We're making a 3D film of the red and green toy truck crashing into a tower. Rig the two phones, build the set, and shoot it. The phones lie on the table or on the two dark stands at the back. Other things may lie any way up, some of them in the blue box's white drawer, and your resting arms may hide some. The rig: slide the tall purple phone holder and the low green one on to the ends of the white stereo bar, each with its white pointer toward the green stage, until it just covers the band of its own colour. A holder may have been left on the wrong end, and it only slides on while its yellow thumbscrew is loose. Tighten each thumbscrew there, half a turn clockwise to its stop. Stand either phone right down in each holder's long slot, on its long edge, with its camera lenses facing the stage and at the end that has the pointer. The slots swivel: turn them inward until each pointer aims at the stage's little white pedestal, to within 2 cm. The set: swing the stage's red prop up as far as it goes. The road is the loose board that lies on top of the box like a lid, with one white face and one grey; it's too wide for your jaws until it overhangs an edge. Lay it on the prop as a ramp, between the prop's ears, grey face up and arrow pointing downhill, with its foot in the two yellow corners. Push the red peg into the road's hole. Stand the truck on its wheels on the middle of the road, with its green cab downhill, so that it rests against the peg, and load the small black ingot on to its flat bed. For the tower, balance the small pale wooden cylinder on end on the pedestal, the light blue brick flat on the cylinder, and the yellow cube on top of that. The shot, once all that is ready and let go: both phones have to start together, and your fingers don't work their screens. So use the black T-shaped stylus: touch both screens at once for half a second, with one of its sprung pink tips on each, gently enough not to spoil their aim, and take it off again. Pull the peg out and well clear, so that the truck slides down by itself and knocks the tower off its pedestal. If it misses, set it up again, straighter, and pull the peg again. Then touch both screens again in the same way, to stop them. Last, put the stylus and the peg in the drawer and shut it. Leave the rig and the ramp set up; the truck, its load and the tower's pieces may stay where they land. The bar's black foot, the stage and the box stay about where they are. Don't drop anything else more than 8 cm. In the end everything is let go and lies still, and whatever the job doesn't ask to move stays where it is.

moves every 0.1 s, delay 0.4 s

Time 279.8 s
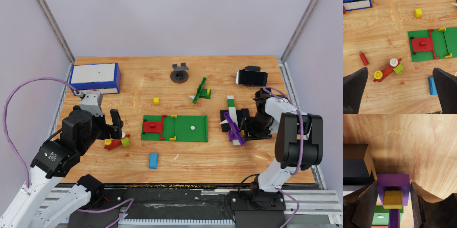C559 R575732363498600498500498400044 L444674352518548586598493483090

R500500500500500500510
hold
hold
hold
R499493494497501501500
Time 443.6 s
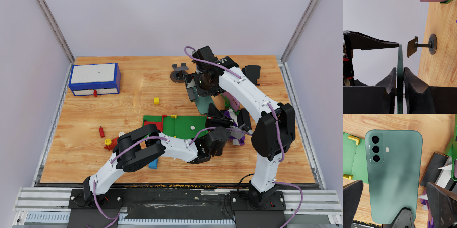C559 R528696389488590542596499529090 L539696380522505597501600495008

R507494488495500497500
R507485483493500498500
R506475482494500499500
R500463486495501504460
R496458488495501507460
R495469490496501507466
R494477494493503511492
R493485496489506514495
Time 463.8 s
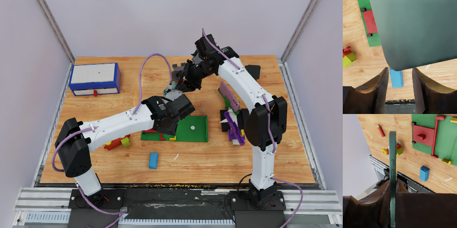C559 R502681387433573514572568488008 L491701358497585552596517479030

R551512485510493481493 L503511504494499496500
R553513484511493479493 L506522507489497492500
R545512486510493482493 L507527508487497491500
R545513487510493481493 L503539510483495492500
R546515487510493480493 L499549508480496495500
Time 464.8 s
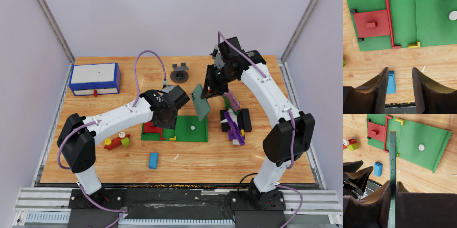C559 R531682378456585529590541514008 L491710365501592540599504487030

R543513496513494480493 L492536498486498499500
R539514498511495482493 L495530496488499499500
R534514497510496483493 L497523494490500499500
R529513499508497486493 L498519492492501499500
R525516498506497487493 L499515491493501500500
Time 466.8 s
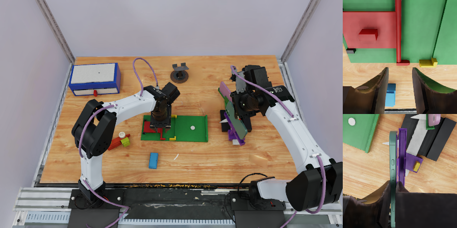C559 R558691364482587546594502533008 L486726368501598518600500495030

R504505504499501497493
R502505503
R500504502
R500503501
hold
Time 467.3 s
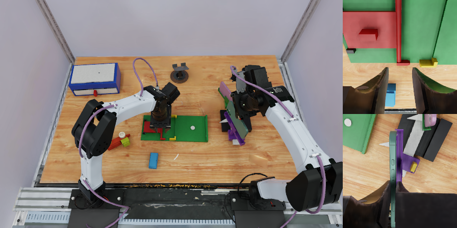C559 R560691365485587547595499532008 L486726368501598518600500495030

hold
hold
R500503500
R500506501500499500493
R501509501
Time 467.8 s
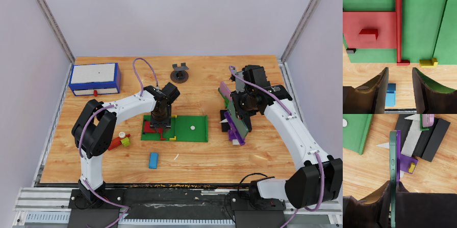C559 R560692365486587546595499532008 L486726368501598518600500495030

R501509501
R501508501
R500507501
R499506501
R499506501
R499505501500499501493
R499505500
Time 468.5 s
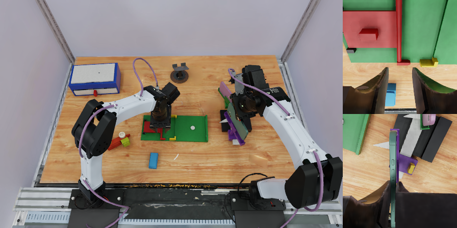C559 R560696365486588546595498533008 L486726368501598518600500495030

R500504499
R500505498499500500493
R500503498
hold
hold
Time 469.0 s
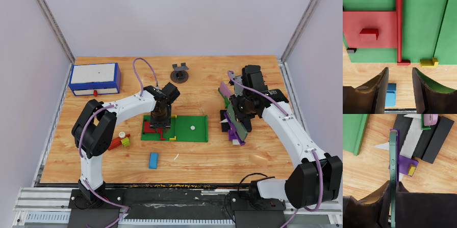C559 R561699365486588545594498533008 L486726368501598518600500495030

hold
R499502501501500501493
R498504503
R499506502
R499506501
R499506500
R499505500500500500493
R499504500
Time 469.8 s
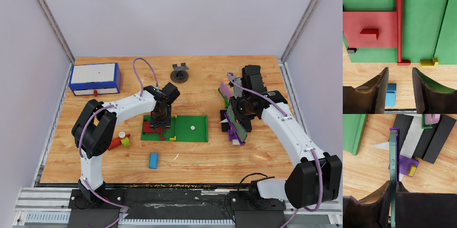C559 R561701365486588545594498533008 L486726368500598518600500495030

R500504500
R500503500
R500503500
R500503500
R500504500
R500503500
R500503500
R502503500499507500493
R504503500499514500493
R504503500499518500493
R505503499499521500493
R505503499499522499493
R505503498499522499493
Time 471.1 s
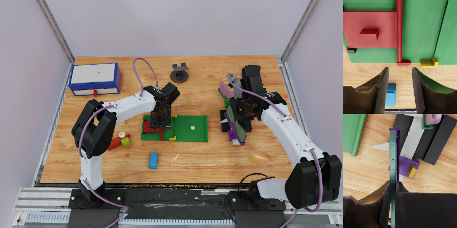C559 R561702365487588546595499530008 L486726368500598518600500495030

R505503498499521499493
R504503498499519499493
R503503498499516499493
R502503499499513499493
R502503499498509499493
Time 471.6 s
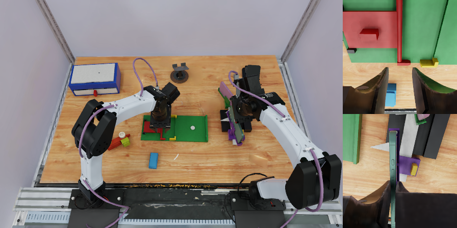C559 R561702366495588547599499512008 L486726368500598518600500495030

R502503499498507499493
R502503498498506499493
R501503498498505499493
R501503498498505499493
R501503498498504499493
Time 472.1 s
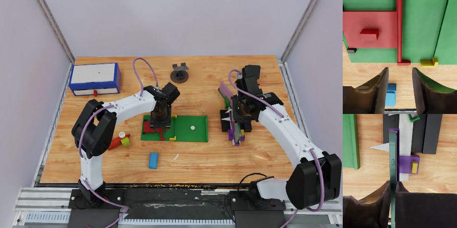C559 R561702366500588548600499501008 L486726368500598518600500495030

R501503498498504499493
R501502499498503499493
R501502498498503499493
R501503498498503499529
R501502498498503499529
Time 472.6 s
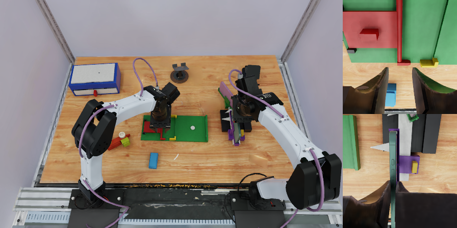C559 R561702366501588548600500500008 L486726368500598518600500495030

R501502498498502499525
R500500498
R500498498
R500498497
R500498498
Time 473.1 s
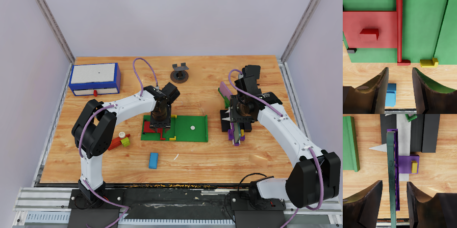C559 R562703366503588547600499496035 L486726368500598518600500495030

R501495494498499499500
R502493491497499498500
R502487491497499499500
R502481493
R501476497
R500473498502500500500
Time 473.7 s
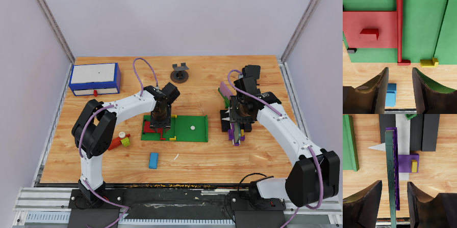C559 R562703364504589545600498496035 L486726368500598518600500495030

R499475500
R499478502503500501500
R500485501
R500490500
R500493499
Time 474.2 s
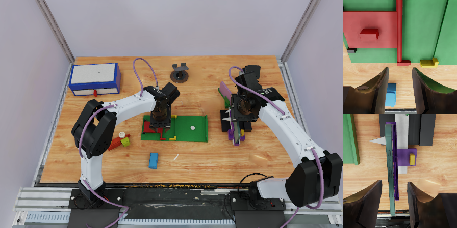C559 R561696364504589545600498497035 L486726368500598518600500495030

R500493500
R500493501
R500493501
R500494501
R500496501
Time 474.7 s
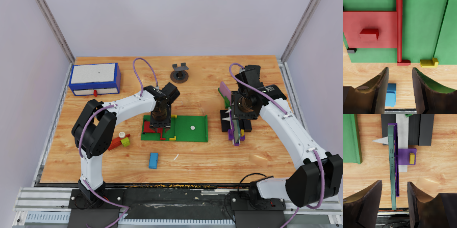C559 R561694364504589545600497497035 L486726368500598518600500495030

R500497500
R500498500
hold
hold
hold
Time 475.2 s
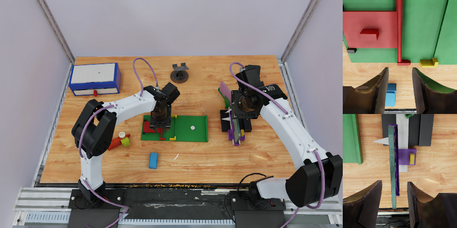C559 R561693364503589546600498497035 L486726368500598518600500495030

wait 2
L502506504502500499500
L504512507503500498500
L505512507503500498500
L504513507503500498500
L504514506
L501517504
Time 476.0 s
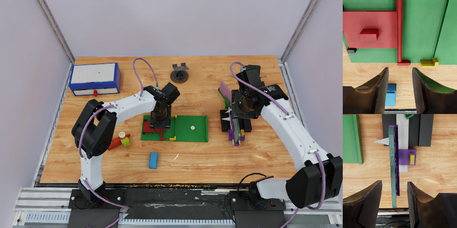C559 R561692364503588547600498497035 L486728368501598518600500495030

L501513504
L502512504500500500500
L502512504
L501514503
L501512503
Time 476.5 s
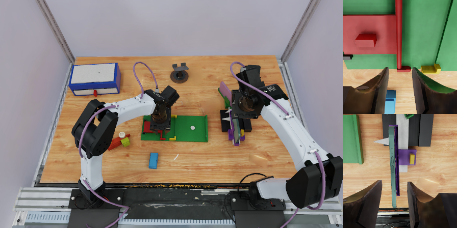C559 R561692364503588547600498497035 L486731368502598520600499495030

L500511502500500501500
L501511501
L501510501
L500509502
L500507503
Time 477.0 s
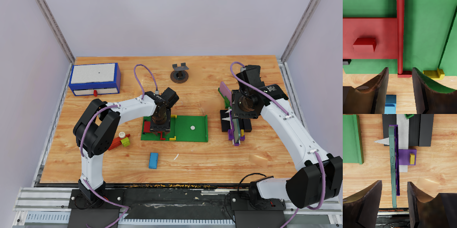C559 R561692364503588547600498497035 L486734368501598519600499496030

L501506503
L501506502
L501506502
L500505502
L500503501
hold
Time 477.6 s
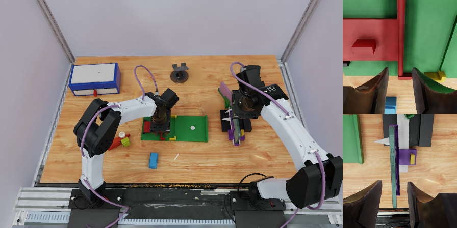C559 R561692364503588547600498497035 L486735368501598519600500496030

hold
L500501501500500500476
L500501501500500500476
L500501500499500500484
hold
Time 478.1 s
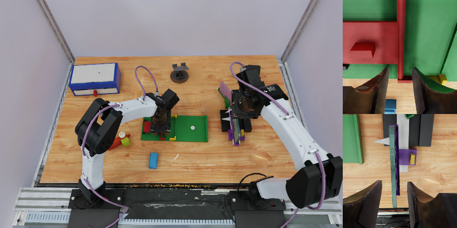C559 R561692364503588547600498497035 L486736368501598519600500496030

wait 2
L498496496498500501500
L495491494497500502500
L493485494497501502500
L492478495497501502500
L489471495497501502500
L486465495498501501500
L481461496
L477458497
L471456498501502502500
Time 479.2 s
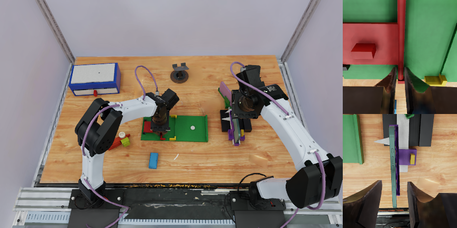C559 R561692364503588547600498497035 L486735369501598519600500496008

L466458499501502503500
L461464500501503505505
L457469500502502506505
L453475501502502507500
L451481501502501508500
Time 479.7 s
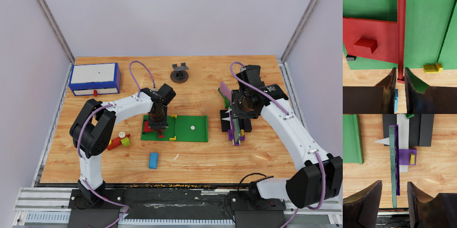C559 R561692364503588547600498497035 L483727369507598518600494495008

L451488500502501508500
L452494499501501509500
L459497496500501509500
L469495495500502507500
L477492495501502504500
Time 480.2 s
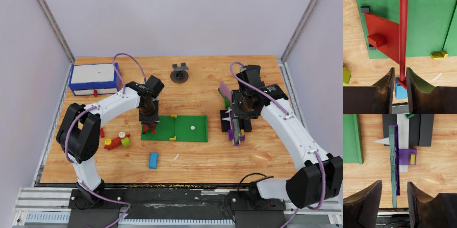C559 R561692364503588547600498497035 L473720371507598520600493496013

L481491495501502503500
L483490495
L486490495
L489490495
L491490495
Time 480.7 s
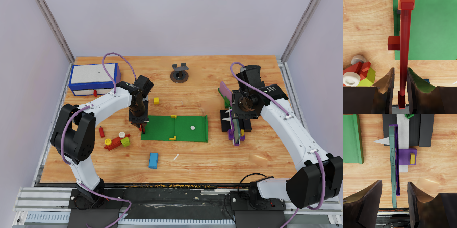C559 R561692364503588547600498497035 L464722371502598518600499496013

L493490495
L493490495
L494490496502500501511
L496493498501499501511
L498497499501499501508
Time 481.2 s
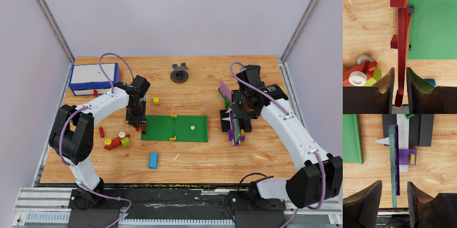C559 R561692364503588547600498497035 L463722371502598518600499495013

hold
L501501501
L501501501
L499492495497499501500
L497483489495499502500
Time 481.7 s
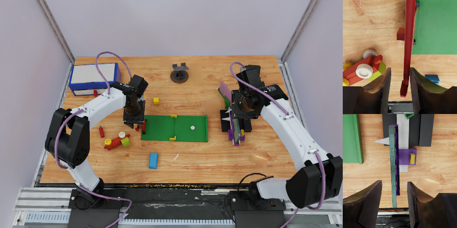C559 R561692364503588547600498497035 L461719369500598519600501495023

L500473493497499501500
L502465498499500501500
L504465503501500500500
L506469506503500499500
L507479504503500498500
L507486503503501498500
L507490502502501497500
L508490504503501497500
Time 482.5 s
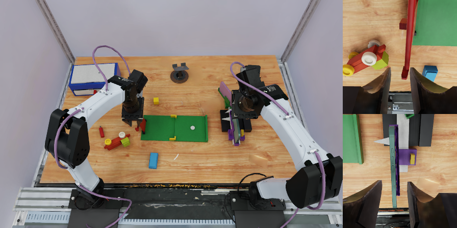C559 R561692364503588547600498497035 L460710369498599517600503496024

L509490504503501497500
L509490504503501497500
L508491504503501497500
L507493503502500497500
L505497501
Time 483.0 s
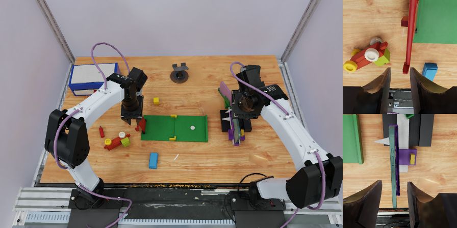C559 R561692364503588547600498497035 L460709369498599517600503496024

L504499501
L503501500
L502501500
hold
hold
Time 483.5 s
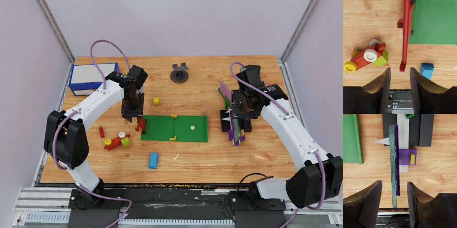C559 R561692364503588547600498497035 L461707370499598519600502496024

hold
hold
hold
L496497511501502499476
L492493523502504499476
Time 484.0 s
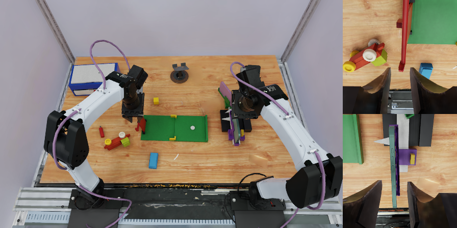C559 R561692364503588547600498497035 L461707370500598519600501496024

L486490535504503498487
L480492542504502499500
L479497539503502499500
L480498539504503499500
L480498540505503499500
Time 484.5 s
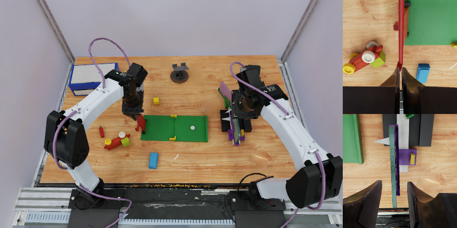C559 R561692364503588547600498497035 L461703377503597524600498496000

L479497543506503498500
L485498534505503499500
L482500535506502499500
L480500537507502499500
L477500544508502499500
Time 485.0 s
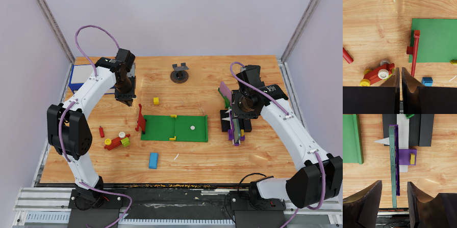C559 R561692364503588547600498497035 L453700391505596529600495497000

L482501537507502499500
L479502537507501499500
L478502537507501499500
L476500544509501499500
L482502535507502500500
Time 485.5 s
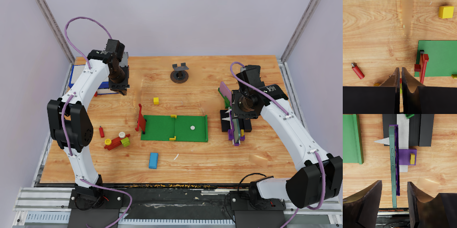C559 R561692364503588547600498497035 L446699403506593536600494499000

L477503535507501501500
L476503537508501501500
L473501543509501500500
L471502547510501501500
L468503547510501501500
